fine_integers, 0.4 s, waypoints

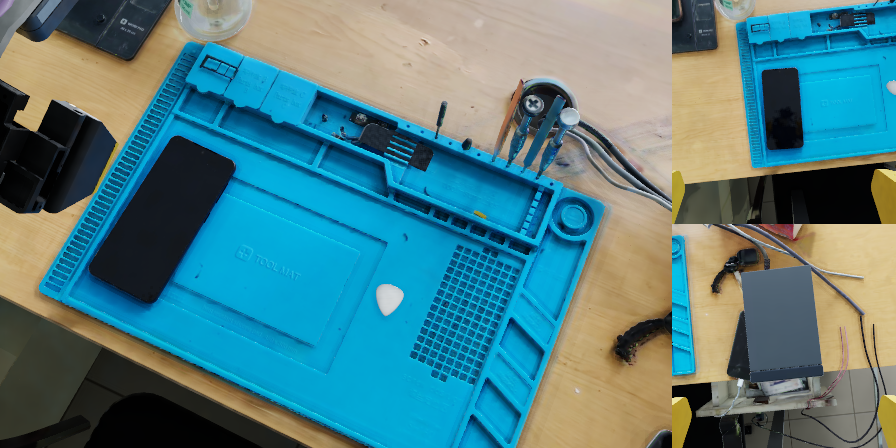R 274 -296 311, 47 1 -88, 1 -100 -1, 93. L 279 298 300, 45 0 -89, -2 -100 -1, 93. Camera 161 -13 783, 29 20 -94, 51 -86 -2
27407,-29575,31119,-30334,-32,-7664,9300,27864,29818,30010,-30535,333,-7241,9300

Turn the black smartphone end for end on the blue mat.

27407,-29575,31119,-30334,-32,-7664,9300,29144,29783,26875,-30991,31,-5152,9300
